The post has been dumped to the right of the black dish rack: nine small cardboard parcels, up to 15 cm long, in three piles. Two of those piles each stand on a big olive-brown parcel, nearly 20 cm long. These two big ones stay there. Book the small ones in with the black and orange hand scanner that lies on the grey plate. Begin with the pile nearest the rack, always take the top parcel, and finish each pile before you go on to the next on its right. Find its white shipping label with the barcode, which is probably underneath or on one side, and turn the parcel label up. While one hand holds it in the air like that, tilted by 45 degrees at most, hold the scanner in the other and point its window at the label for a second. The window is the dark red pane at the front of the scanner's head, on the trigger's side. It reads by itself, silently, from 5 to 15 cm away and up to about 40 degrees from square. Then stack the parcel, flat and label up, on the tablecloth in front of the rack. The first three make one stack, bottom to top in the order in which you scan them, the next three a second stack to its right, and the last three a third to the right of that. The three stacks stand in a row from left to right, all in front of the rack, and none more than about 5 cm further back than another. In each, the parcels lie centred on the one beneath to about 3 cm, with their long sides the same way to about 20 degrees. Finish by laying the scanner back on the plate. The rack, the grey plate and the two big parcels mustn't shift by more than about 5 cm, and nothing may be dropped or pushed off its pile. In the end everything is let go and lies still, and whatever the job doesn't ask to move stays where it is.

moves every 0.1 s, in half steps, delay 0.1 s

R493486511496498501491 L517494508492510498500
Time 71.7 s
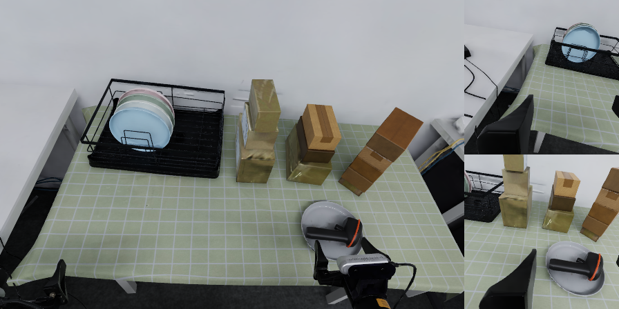C552 R578643305496535593599492507100 L424645286489535593598489516100

R487472522491496502491 L533488518484518497500
R482452537489494504495 L549478527481528494500
R477440546491492504500 L558466535481530494500
R476440554491492504500 L560466542481532492500
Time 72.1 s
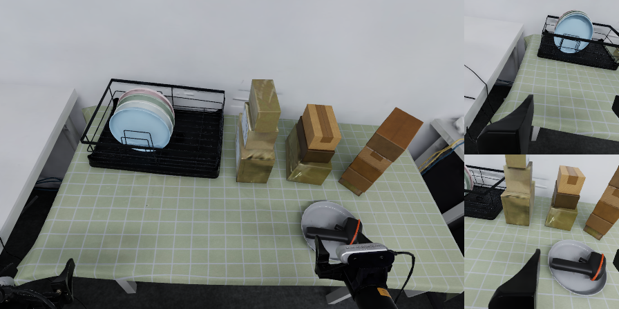C552 R576639309494543590599494510091 L430644289501546589599489505100

R473444556491492504500 L562468545481530492500
R473448557491494504500 L562472545483530492500
R470450559493494505500 L560474544483530492500
R470454561493496505500 L559476546484530490500
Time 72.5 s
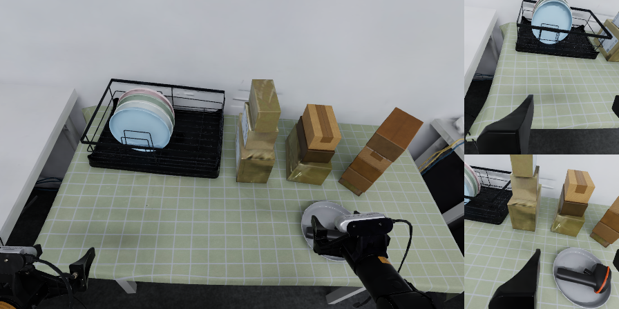C552 R571631318488550586599498515091 L441640296518557580598485488100

R472454561494496501500 L561478546484532490500
R472456561494498501500 L563482547484532490500
R472460559492498500500 L563484547486530491500
R474464560492500500500 L561488546486530491500
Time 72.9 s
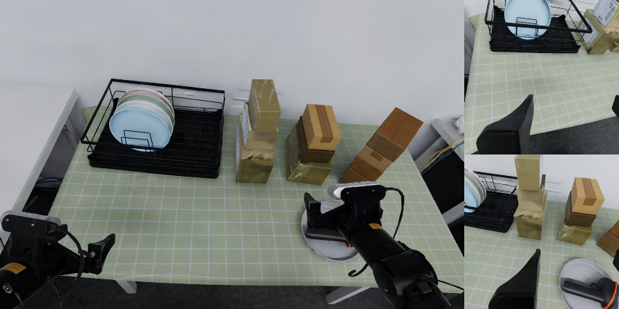C552 R567624327486553584599501516091 L449637303532563571595480476100

R472466559490500498500 L562490545486532489500
R470466559492500498500 L564492545487532487500
R472468559492500498500 L563492547487532487500
R473468557492500498500 L561494548489532485500
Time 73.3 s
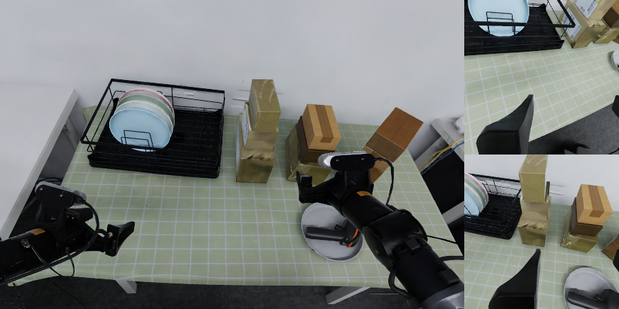C552 R562619336486557581599501516091 L458637311546567558588472462100

R470470559492500498500 L561494546491532486500
R467470558492502498500 L563494547491534484500
R467470558492502500500 L563496547492534482500
R469472557492504498500 L564496545494534480500
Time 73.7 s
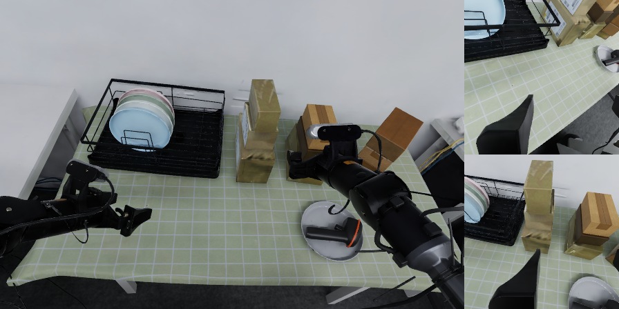C552 R556614347486562578599502516091 L467638320561566544578463449100

R469472557494502499500 L564498545494534480500
R467472558494504499500 L564498545497536479500
R467472558495504497500 L566498545497536479500
R467474558495504497500 L566500543497534477500
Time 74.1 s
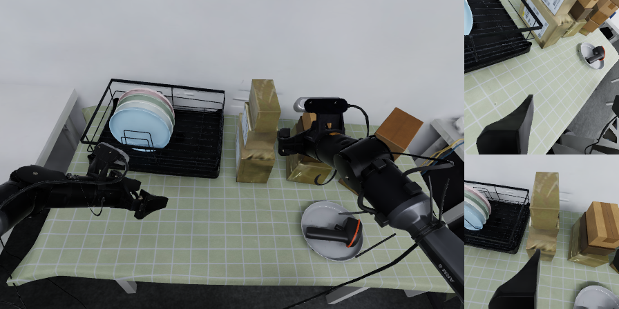C552 R550609357488564576599502514091 L476639329573561530563455437100

R469474559495504497500 L567500541497534477500
R469476559495504497500 L565504537499532477500
R469476559497506497500 L565504537499530477500
R467480558497506497500 L567508529500524480500
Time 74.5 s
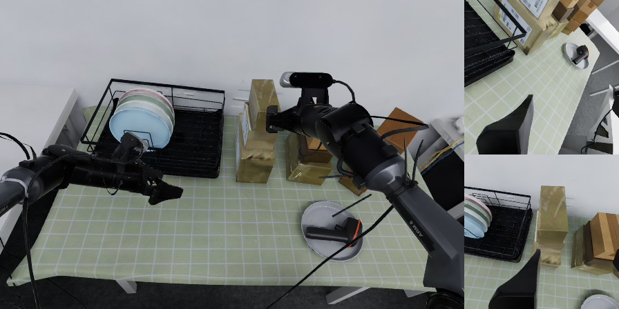C552 R544605367490566574599502512091 L485642336583554517548448429100

R467482558495506497500 L567510523500518484500
R479490540497504497500 L548504513501512488500
R483498537495504497500 L539502507500508492500
R486504536495502497500 L536500504501504494500
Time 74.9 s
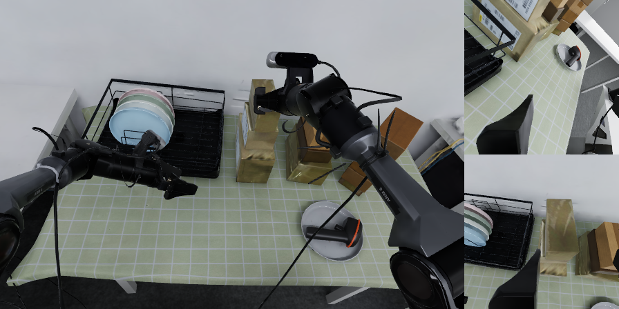C552 R540604373492568573599501510091 L491645338585551512542446427100

R483506537495502497500 L536502504501502494500
R488506524 L528500504
R492510517494500499500 L515498505
R495514513 L509494506
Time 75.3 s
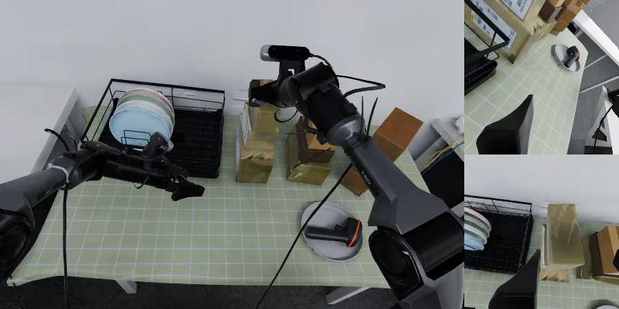C552 R539605378493570571600501508091 L495646338586550511541446427100

R495516513494500499500 L507494504
R497516514 L507494504
R499514514496500499500 L507494504
R501512513496500499500 L505494503
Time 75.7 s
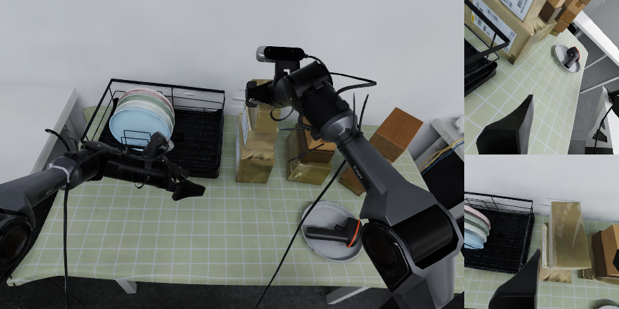C552 R537608380493572569600501509091 L496645339586549512541446427100

R501512513 L504496501
R504508509
R505504507
R505500505
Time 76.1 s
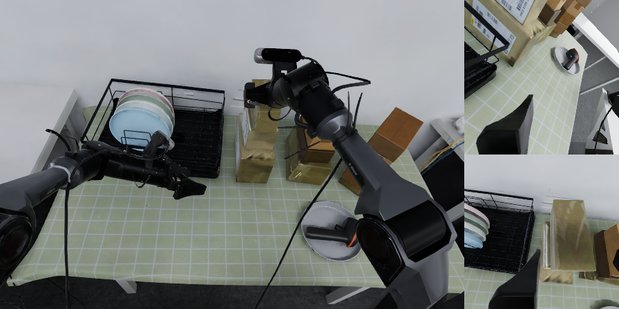C552 R537610381493573568600501509091 L496645339587549512541446426100

R505498505
R503498503
hold
hold
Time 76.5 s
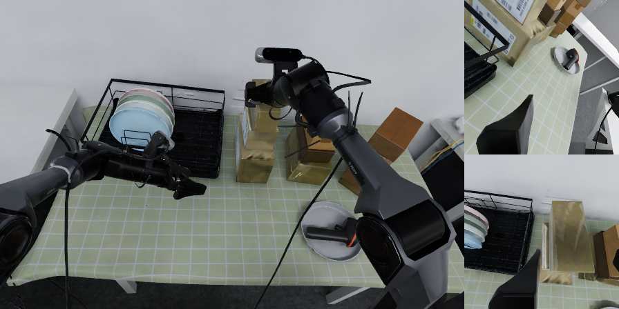C552 R538610382494573569600500509091 L496645339587549512541446426100

hold
R503514507494500499500
R505528515488500497500
R506540520486500499500
R504544519486500499500
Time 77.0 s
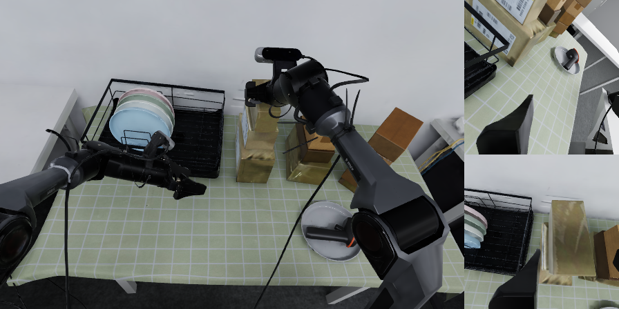C552 R538613384494575565600500509091 L496645339587549512541446426100

R501546523486500499500
R498544526486502499500
R498544526488502499500
R498544526488502499500
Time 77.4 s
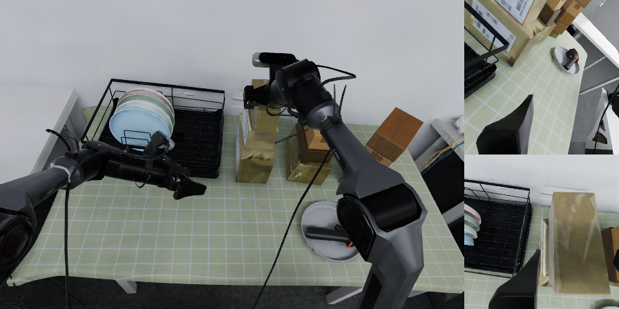C552 R538621388495580559600500508091 L496645339587548512540446426100

R499540522488502497500
R500534520490502498500
R500522510494502499500
R499510504
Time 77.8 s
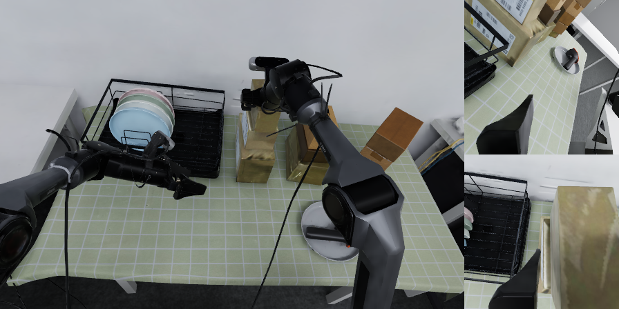C552 R538627392496583555600500507091 L496645339587548512540446426100

R500500500498500500460
R500498500500500502460
R500498498500500500460
R500500498500500500460
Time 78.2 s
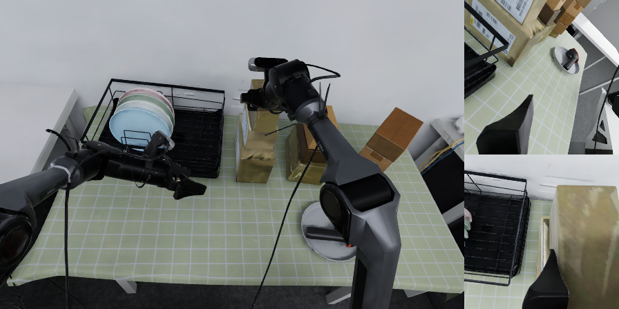C552 R538627392496584555600500507058 L496645339587548512540446426100

R498500498500500500460
R498500498500500500460
R498500498500500500460
hold
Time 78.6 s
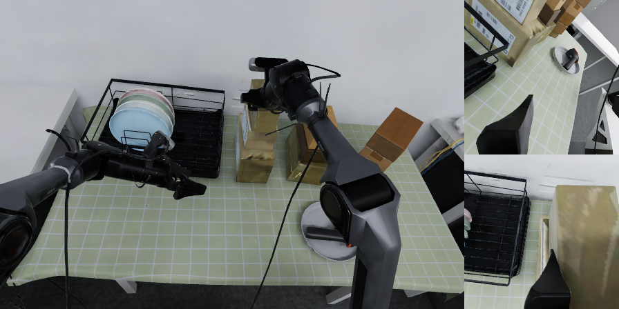C552 R538627392496584555600500507057 L496645339587548512540446426100

hold
R498484500504500501490
R498470500508500500490
R495454495517496498490
R493440492523490497490
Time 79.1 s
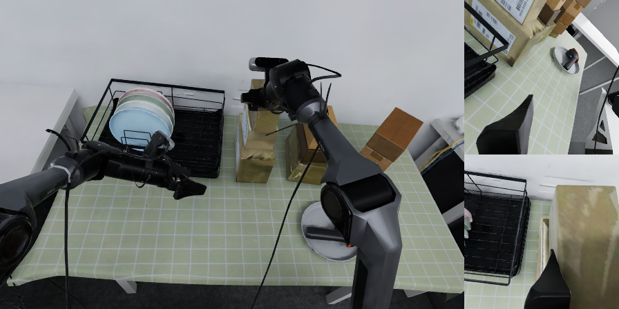C552 R539626391496583555600500507057 L496645339587548512540446426100

R485444484531480490490
R480452479534470485490
R476468472533464481490
R474474470533460479490
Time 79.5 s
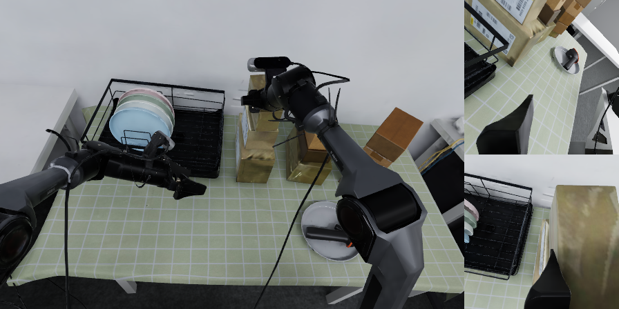C552 R536620387493575565598492519057 L496645339587548512540446426100

R476480468533460479490
R474482468533458479490
R474484468533458481490
R472484467533458481490
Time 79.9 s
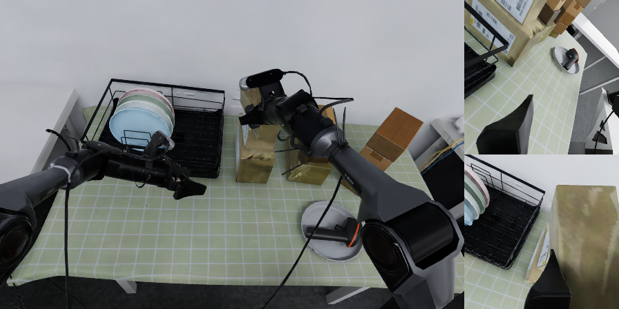C552 R534621380486567573590478538057 L496645339587548512540446426100

R474488468533458481490
R472492467533458481490
R472496467533456481490
R471498467531456482490
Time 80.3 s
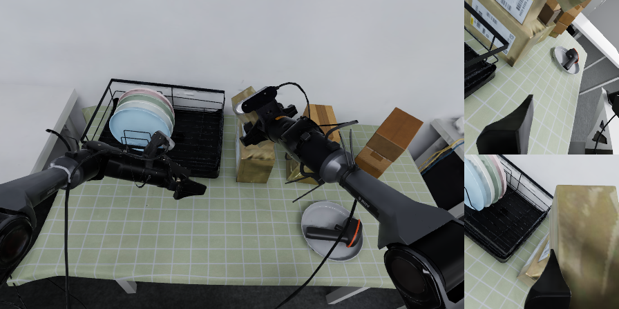C552 R531623373476559577577463552057 L496645339587548512540446426100

R471500467531456482490
R473502465531454482490
R476508468528456484490
R480512469528456484490
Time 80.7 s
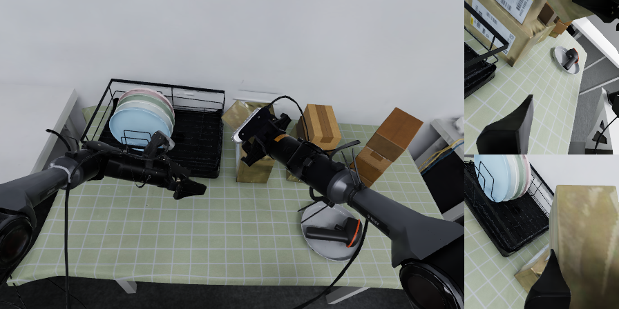C552 R527627366461552576555447565057 L496645339587548512540446426100

R480514469528456484490
R482516471526458485490
R484518472525458487490
R484520472526454485490
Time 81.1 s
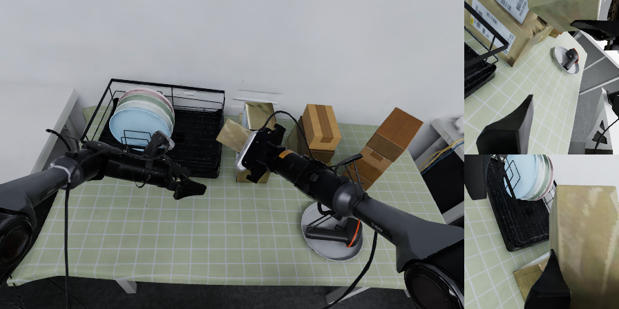C552 R525632360448547571534435568057 L496645339587548512540446426100

R484526470524454483490
R484532470520454482490
R485538468520454484490
R487540468518454485490
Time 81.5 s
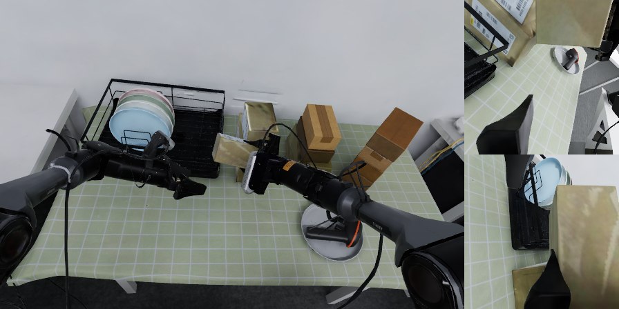C552 R523638355436545562510425566057 L496645339587548512540446426100

R489540467520454486490
R489538467520454486490
R491524477512468490490
R493522478512470492490
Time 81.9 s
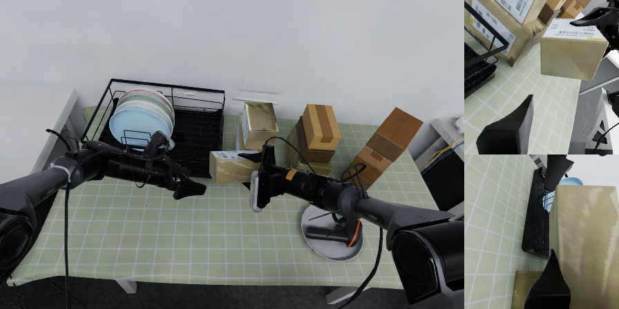C552 R522644350427546550491420559057 L496645339587548512540446426100

R494522480510472492490
R496524481510472492490
R497518485507478495490
R496514489507482497490
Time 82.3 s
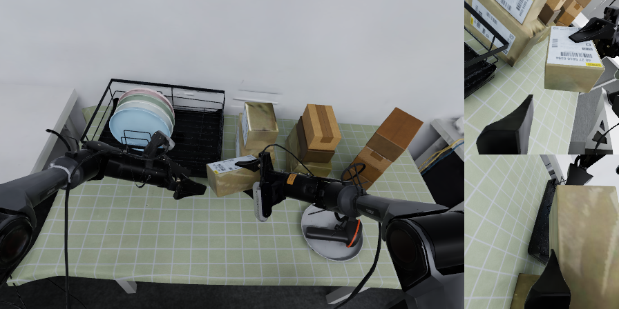C552 R522647347423547543479418554057 L496645339587548512540446426100

R496510491506484499490
R496510491507484497490
R498510491507484497490
R498512491507484497490
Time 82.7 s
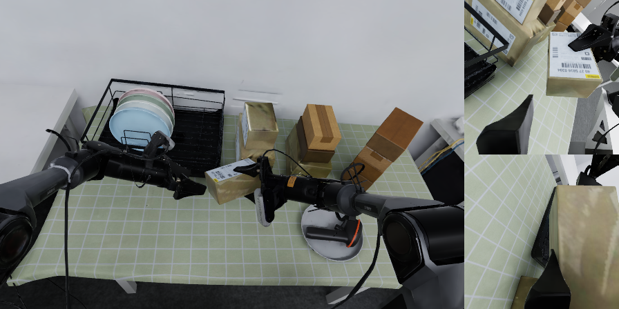C552 R522649345421548538474417550057 L496645339587548512540446426100

R497508495506486499490
R496502499504490501490
R497498503504494501490
R497496505
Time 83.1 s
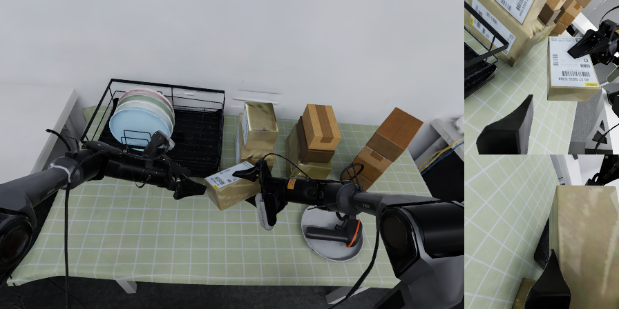C552 R521651343420549535470417547057 L496645339587548512540446426100

R499496506
R499496506
R499496504
hold
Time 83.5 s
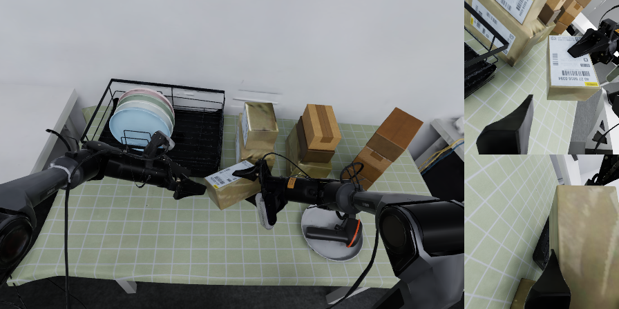C552 R521651344419548535471416546057 L496645339587548512540446426100

hold
hold
hold
L516502502
L532502503
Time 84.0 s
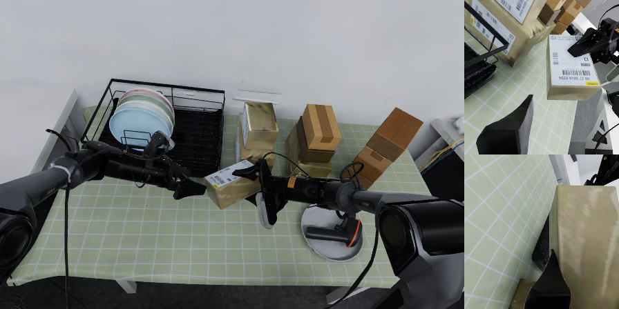C552 R521651344419547535471416546057 L496645339587548511540446426100

L538504506
L537504510
L528506512
L522508513
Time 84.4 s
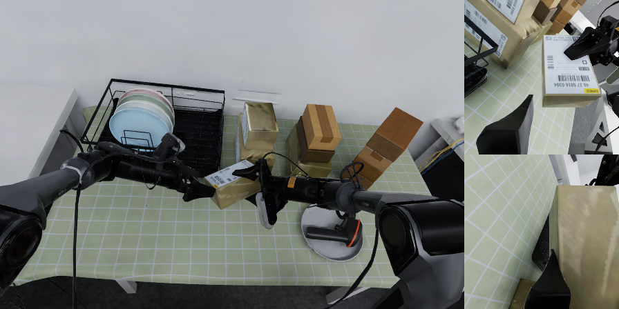C552 R521651344419547535471416546057 L503646338587548510539446425100

L528512514
L533516516500496498500
L538518515501496496500
L536518514501494496500
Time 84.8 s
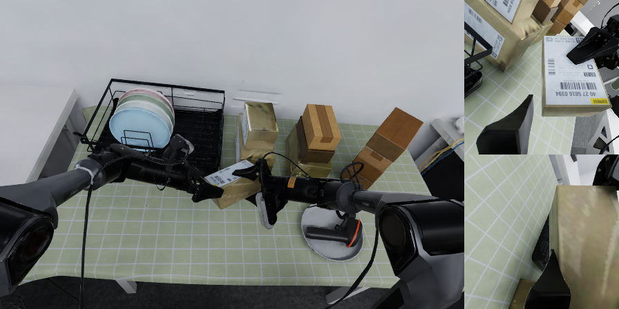C552 R521651344419547535471416546057 L508648339587547510538444426100

L529514515503494497500
L522510513504496499500
L518506512
L516506512504496499500
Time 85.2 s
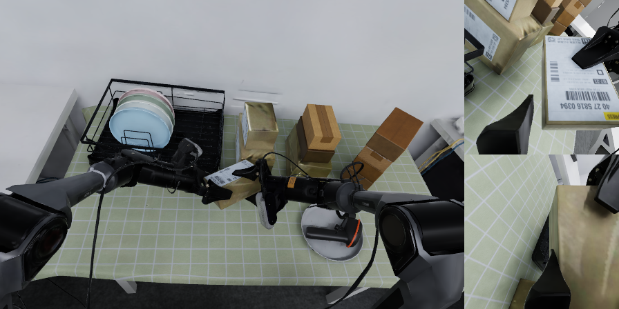C552 R521651344419547535471416546057 L513651340588546511538444427100

L516506512
L516506512
L514506511
L508504510502498498460
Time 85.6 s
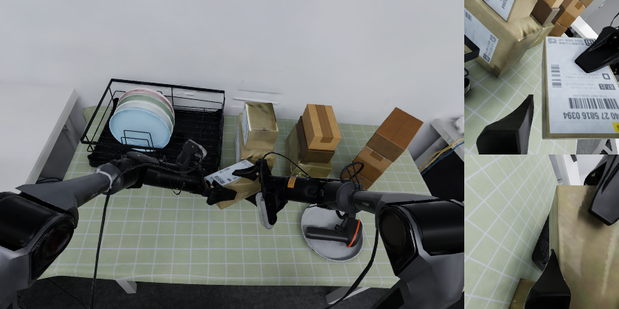C552 R521651344419547535471416546057 L515652340588545512539444427100

L504502509502498498460
L500500508502498500460
L498500508504498501460
L498500510502498500460
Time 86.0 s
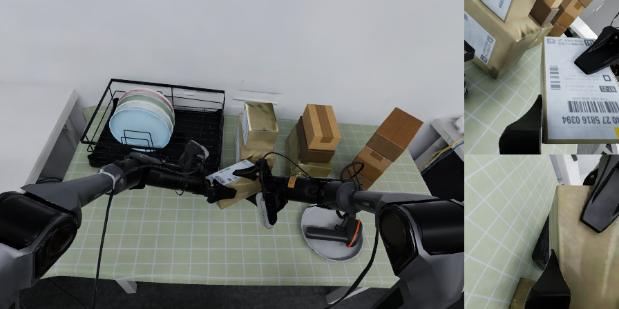C552 R521651344419548535470416546057 L516652340589545512538444427076

L498500510502498500460
L498500508
L499500506
R497500497 L499500504
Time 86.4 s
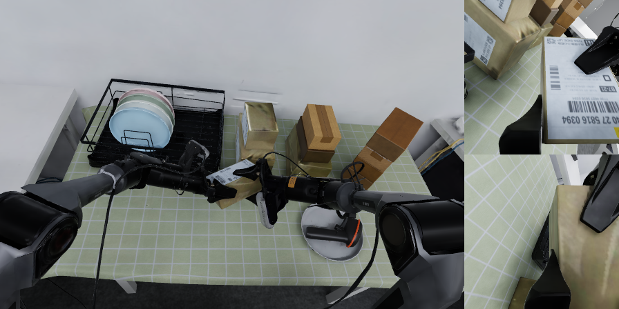C552 R522651345419548535470416546057 L516652341589544512538444426076

L499500504
L499500504
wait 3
R498500498498500502535
R498500498498500502535
R498500500500500502528
R503502503500500498509 L501496494
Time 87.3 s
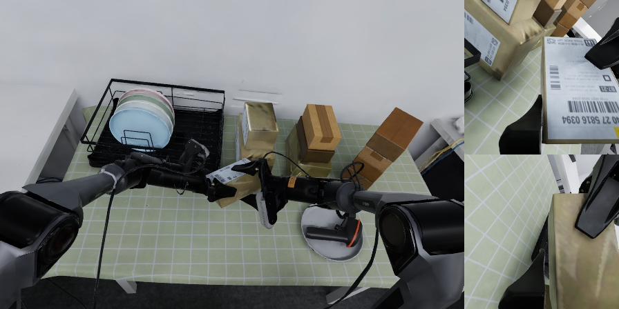C552 R521650344418547534472416547090 L516653342588545514540445426076

R503504503 L502494492
R503504503 L502494492
R503504503 L502494492
R503502503 L501496494
R503504503 L501496496
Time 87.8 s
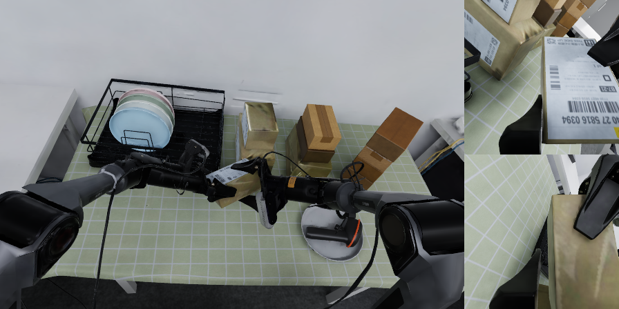C552 R521650344418547534472416547091 L516653342588545513539445426076

R517496496
R531486490
R547476484
R553468475
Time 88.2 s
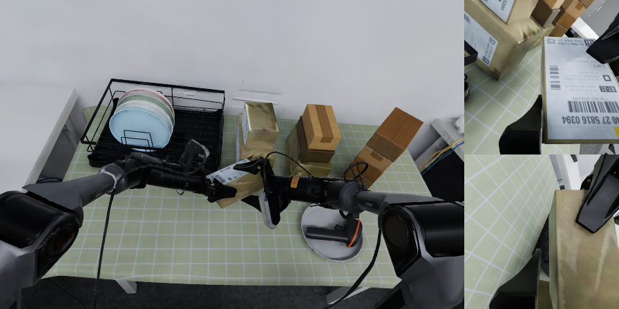C552 R526648343420548535470416546091 L516653341589545512538444426076

R556464469
R556464467
R551468472492512508500
R546472477485524513500
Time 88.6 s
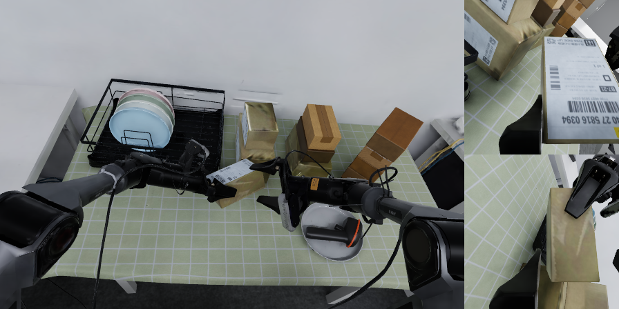C552 R535643340420548537472417548091 L516653341589545512538444426076

R538480486478534516500
R534484493476540517500
R531488499475544519500
R532492505475546519500
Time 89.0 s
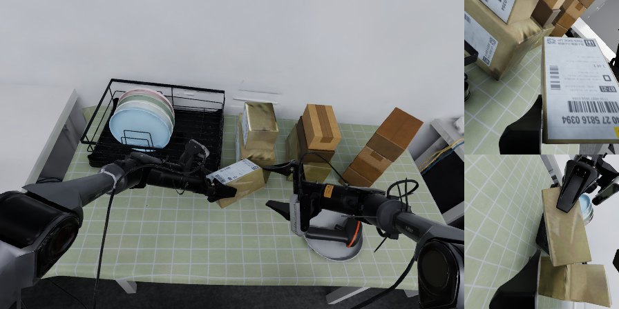C552 R539641338424547544486421560091 L516653341589545512538444426076

R533496507475546519500
R535498508475546519500
R535500508475548519500 L499504494501500504490
R535502508475548519500 L500506490501500506490
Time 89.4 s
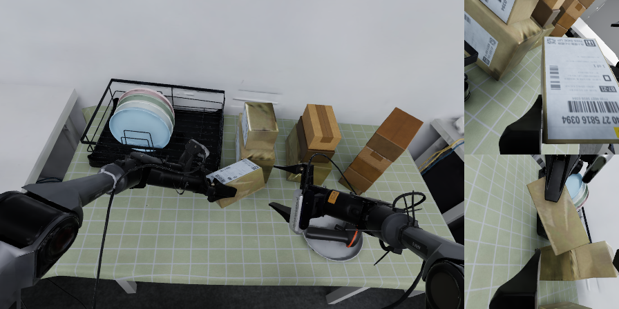C552 R544641338431547555508430571091 L516652341589545513538444426076

R533502507475548519479 L500510484498500508490
R532502505477546520479 L498514483498498510490
R530504503477546520489 L500516480497498512490
R530504503477546520500 L502516480497498512490
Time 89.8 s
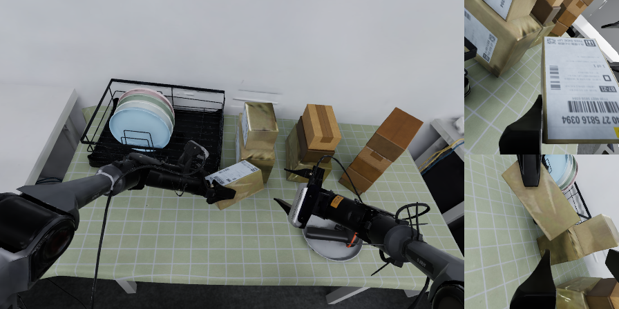C552 R550642339444550566535442574071 L515653339587548513541445427076

R530506503477546521500 L503516478499500512490
R530506503477546521500 L501518478499500512490
R531508501477544521500 L501518478499500512490
R533508501479544522500 L501518478497498514490
